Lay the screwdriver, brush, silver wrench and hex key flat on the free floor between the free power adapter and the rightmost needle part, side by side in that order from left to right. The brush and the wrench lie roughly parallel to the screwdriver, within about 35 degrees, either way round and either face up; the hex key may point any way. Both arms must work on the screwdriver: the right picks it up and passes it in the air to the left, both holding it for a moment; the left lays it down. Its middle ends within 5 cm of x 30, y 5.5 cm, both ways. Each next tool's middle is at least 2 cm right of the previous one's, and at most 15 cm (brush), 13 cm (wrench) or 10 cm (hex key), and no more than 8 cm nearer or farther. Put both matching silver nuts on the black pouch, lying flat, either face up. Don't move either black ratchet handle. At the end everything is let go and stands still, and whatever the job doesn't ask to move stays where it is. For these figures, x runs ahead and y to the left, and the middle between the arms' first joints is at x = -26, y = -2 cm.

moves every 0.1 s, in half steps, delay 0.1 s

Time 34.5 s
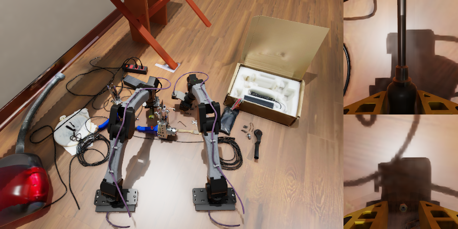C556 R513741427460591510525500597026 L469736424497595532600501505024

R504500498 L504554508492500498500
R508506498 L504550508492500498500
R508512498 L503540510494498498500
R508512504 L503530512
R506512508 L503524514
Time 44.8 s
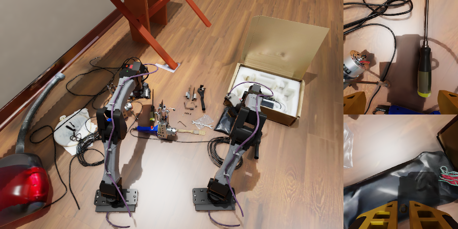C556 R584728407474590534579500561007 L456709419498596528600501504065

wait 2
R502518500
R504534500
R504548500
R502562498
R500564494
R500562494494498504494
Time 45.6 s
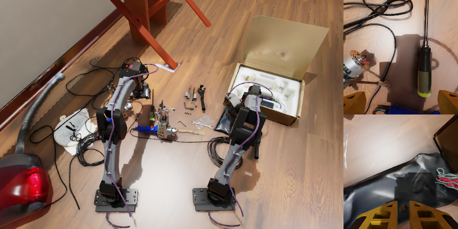C556 R585730408475589537579497561007 L456709419498596527600501504065

R498558492492498504514
R497556490492498504508
R497558486490500505517
R495558484490500505509
R495554486490498505506
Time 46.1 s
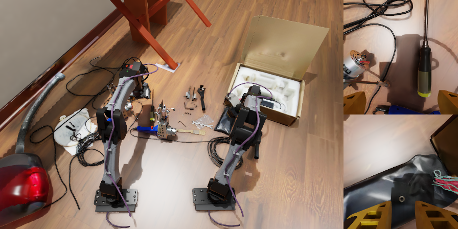C556 R585730409476589539579495561022 L456709419498596527600501504065

R495554486490498505500
R497546488490500505500
R497532490492500504500
R500504494
R500482498
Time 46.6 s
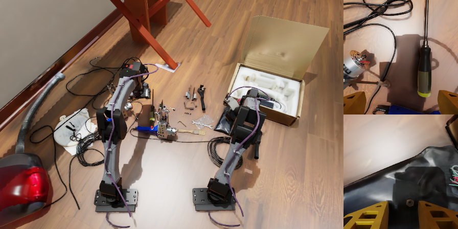C556 R584737407474590534579500561025 L456709419498596527600501504065

R500456498
R500432500
R474422498500488498500
R448416497502476496500
R448428491502478496500
R428432490502472494500
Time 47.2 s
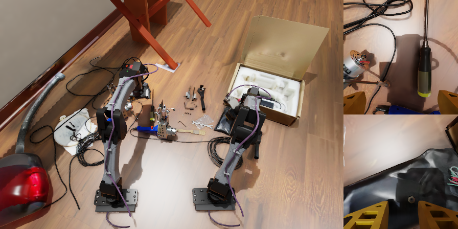C556 R583734407472591532577501564025 L456709419498596527600501504065

R415436489504468494500
R401442482502466494500
R419454477500472494500
R419460475498470494500
R419464475498468494500
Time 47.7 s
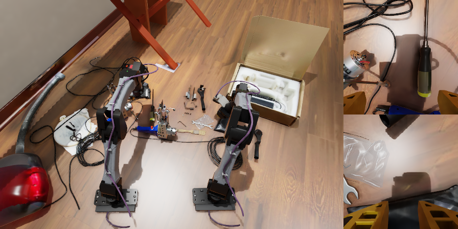C556 R568729407468591528565499576025 L456709419498596527600501504065

R407466474498464492500
R425466475500472492500
R427466480500470492500
R429468486498470492500
R421468489499466490500
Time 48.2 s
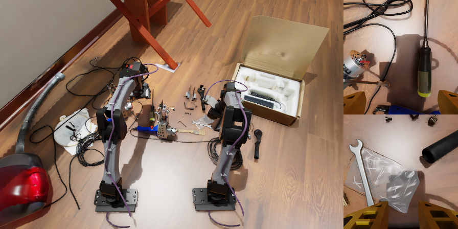C556 R553729405465591522551499586025 L456709419498596527600501504065

R408470496499460490500
R409474507499460488500
R419482513499462488500
R423502511493462488500
R423512509491462487500
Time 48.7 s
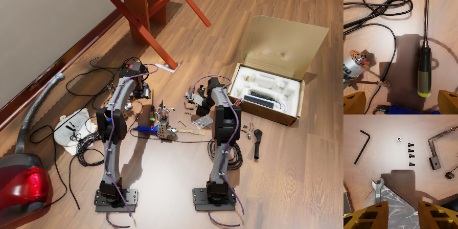C556 R534726408462591515529496596025 L456709419498596527600501504065

R423512511491462487500
R448504503493472488500
R458512499493476490500
R468518498493478490500
R468526504493480490500
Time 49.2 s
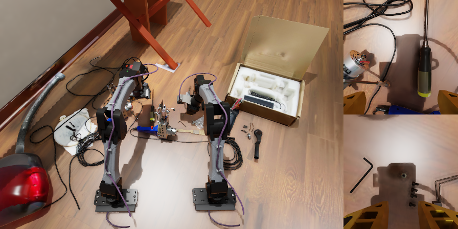C556 R521731413462592507512498599025 L456709419498596527600501504065

R466526500493480490500
R470518494493482490500
R478506495495484490500
R490504493497488490500
R497506490497492490500
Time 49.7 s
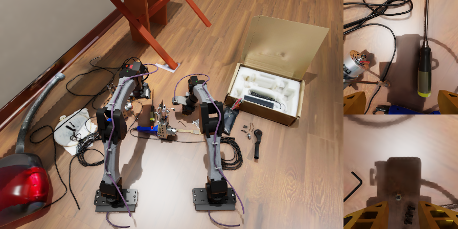C556 R515737415462593502503499600025 L456709419498596527600501504065

R499508486497492490500
R499514486497494490500
R499518486494494492500
R499522486494494492500
R499520488496494492500
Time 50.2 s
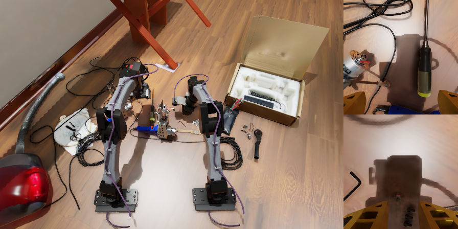C556 R515738415463593501502499600025 L456709419498596527600501504065

R499516490498494492500
R499512490498494492500
R496508492498494492500
R498506492498494492500
R498506492498494492500
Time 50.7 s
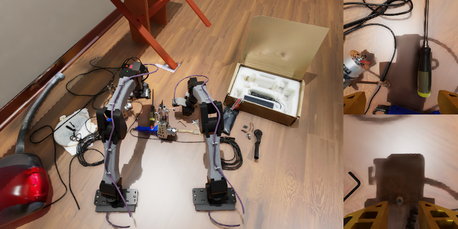C556 R516739415463593501502500600025 L456709419498596527600501504065

R498504492498494492500
R498504492498496494500
R500502494
R502500496
R502500496
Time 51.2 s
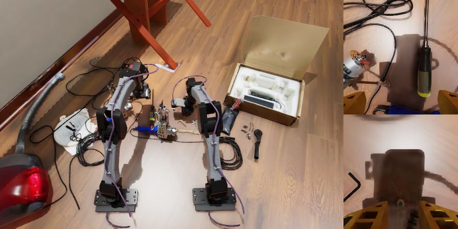C556 R515740414466594500499499600025 L456709419498596527600501504065

R502498496
R502496496
R500496498
R500496500
R500496500
